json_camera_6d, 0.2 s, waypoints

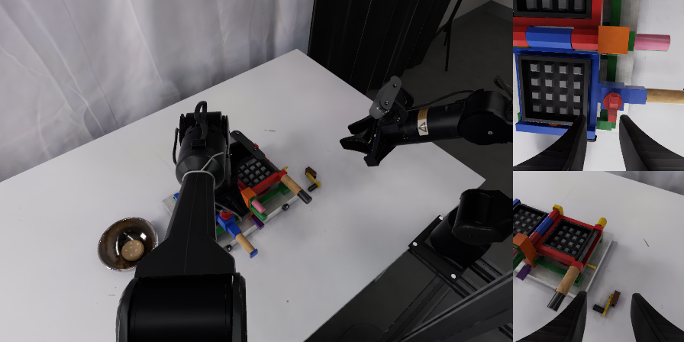R 187 -69 650, -67 5 74, 50 -71 50, 36. L -71 58 647, -1 50 87, 66 65 -37, 26. Camera 697, 0 -61 -79
{"right": {"position": [0.187, -0.069, 0.650], "rotation": [-0.550, -0.705, -0.447, 0.498, -0.707, 0.502], "gripper": 0.036}, "left": {"position": [-0.071, 0.058, 0.647], "rotation": [0.753, -0.567, 0.334, 0.658, 0.654, -0.373], "gripper": 0.026}}

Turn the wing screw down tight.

{"right": {"position": [0.188, -0.072, 0.647], "rotation": [-0.537, -0.712, -0.452, 0.504, -0.701, 0.505], "gripper": 0.037}, "left": {"position": [-0.066, 0.064, 0.654], "rotation": [0.781, -0.525, 0.338, 0.625, 0.654, -0.426], "gripper": 0.025}}
